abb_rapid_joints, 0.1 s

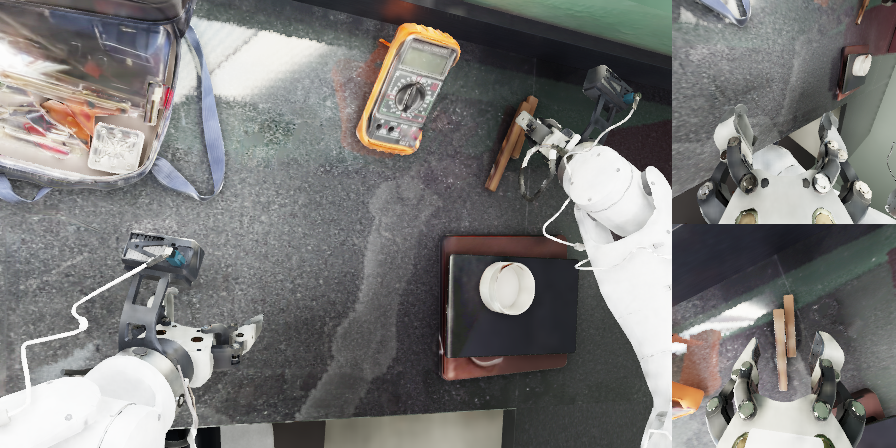R joints -157 52 129 -54 47 25 31, 641 -458 58, 50 -21 -84, -39 -92 -1, 70. L joints -10 -30 11 -131 -58 38 -11, 351 56 135, 32 -58 -75, -7 -80 59, 89. Camera 438 245 840, 3 -42 -91, 6 -90 42
T_ROB_R: MoveAbsJ [-156.6,52.0,129.4,-53.9,47.2,24.7,30.7], vmax, fine, tool0;
T_ROB_R: g_MoveTo 70.5;
T_ROB_L: MoveAbsJ [-10.0,-29.6,10.8,-131.1,-58.3,38.3,-11.0], vmax, fine, tool0;
T_ROB_L: g_MoveTo 89.3;

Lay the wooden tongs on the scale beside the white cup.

T_ROB_R: MoveAbsJ [-159.3,52.8,129.9,-51.7,47.7,23.6,29.5], vmax, fine, tool0;
T_ROB_R: g_MoveTo 70.8;
T_ROB_L: MoveAbsJ [-10.1,-29.6,10.8,-131.2,-58.2,38.2,-11.0], vmax, fine, tool0;
T_ROB_L: g_MoveTo 89.6;
